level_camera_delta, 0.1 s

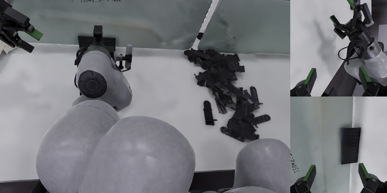R -89 590 587, -7 48 88, 4 88 -47, 91. L -262 509 476, 81 57 -15, 54 -82 -18, 90. Camera 742, 12 84 53, 99 -14 0

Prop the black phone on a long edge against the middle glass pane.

R500499502501500500499 L500500500500500500501
